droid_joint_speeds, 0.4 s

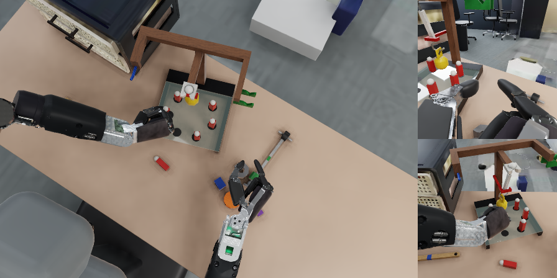R joints -14 -23 -5 -115 -19 33 -20, 419 -274 144, 90 40 -18, 40 -91 0, 24, tips 23 26 159, 9 59 150, -2 34 79, -16 33 80, -26 24 71. L joints -102 27 -104 -76 -53 23 -16, 476 -11 78, 84 -8 -53, -8 -100 3, 15, tips -23 30 159, -10 54 146, 2 34 81, 17 32 80, 27 23 72. Camera 226 -231 1097, 21 8 -97, 39 -92 1

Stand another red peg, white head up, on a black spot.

[0.00, 0.00, 0.00, 0.00, 0.00, 0.00, 0.00, 0.70, 0.000, 0.000, 0.000, 0.000, 0.000, 0.000, 0.000, 0.000, 0.000, 0.000, 0.000, 0.000, 0.000, 0.000, 0.000, 0.07, -0.11, -0.08, 0.13, -0.07, 0.05, 0.04, 1.00, 0.000, 0.000, 0.000, 0.000, 0.000, 0.000, 0.000, 0.000, 0.000, 0.000, 0.000, 0.000, 0.000, 0.000, 0.000]
